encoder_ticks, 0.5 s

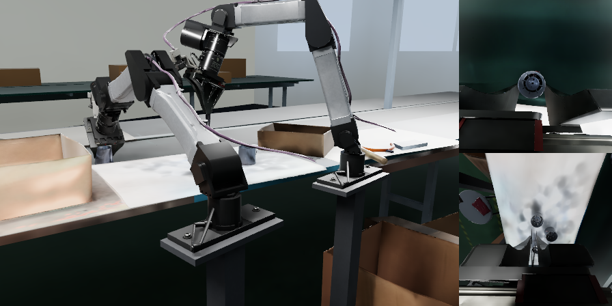R joints 29 108 105 -70 -18 -46, 330 -12 180, 8 41 -91, 98 -21 -1, 13. L joints -7 149 124 -15 5 4, 651 140 26, 75 -17 -64, -22 -97 0, 53. Camera -513 713 331, 70 -67 -24, -69 -72 0
2382,3274,3237,1250,1843,1528,13,1968,3743,3462,1872,2100,2092,53

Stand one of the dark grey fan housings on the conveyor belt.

2378,3278,3238,1254,1841,1525,13,1968,3743,3462,1872,2100,2092,72
